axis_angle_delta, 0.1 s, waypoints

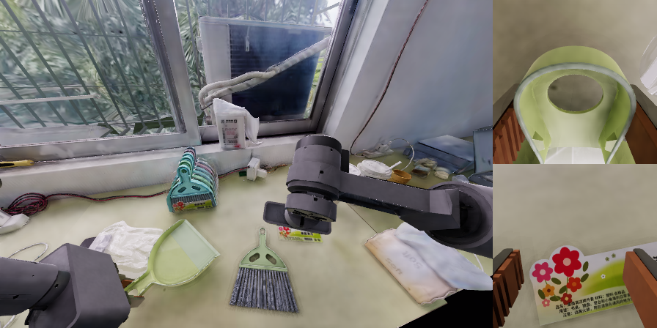R 601 -138 63, 47 -20 -86, -28 -96 8, 44. L 436 239 64, 16 -15 -98, 64 77 -1, 37. Base. Camera 359 2 458, 81 -1 -59, -1 -100 1

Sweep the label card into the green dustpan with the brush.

right position: -0.9 2.3 0.6; rotation: 0.34 0.83 0.44 6.6; gripper: 4.3
left position: 0.0 0.0 0.0; rotation: -0.15 0.06 -0.99 0.9; gripper: 0.0
base: 0.0 0.0 0.1
